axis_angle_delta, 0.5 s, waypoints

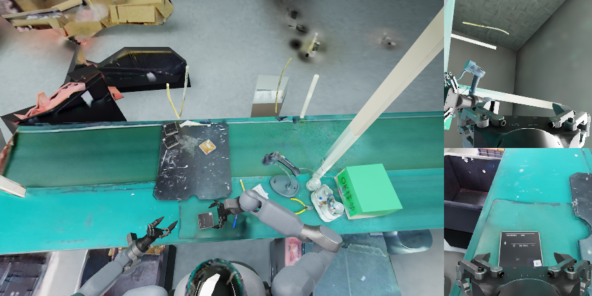R 356 34 42, -5 67 -74, 100 9 1, 102. L 327 204 225, 50 -78 37, 2 44 90, 102. Camera 67 -23 1329, 48 -3 -88, -8 -100 -1

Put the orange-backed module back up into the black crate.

right position: -0.3 2.3 -3.3; rotation: -0.17 0.87 -0.46 0.5; gripper: 9.9
left position: 0.0 0.0 0.0; rotation: -0.39 0.52 0.76 0.1; gripper: 10.3
